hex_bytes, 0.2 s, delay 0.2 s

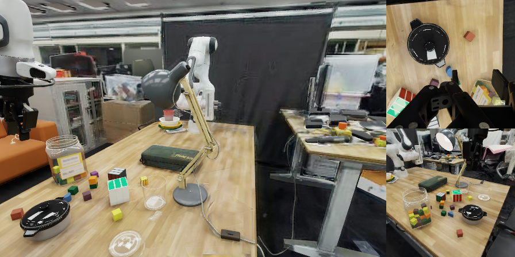R -489 184 504, -21 98 3, -89 -21 40, 48. Camera 493, 0 30 95, 100 -2 0

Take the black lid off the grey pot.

80578D93384E7E981E740
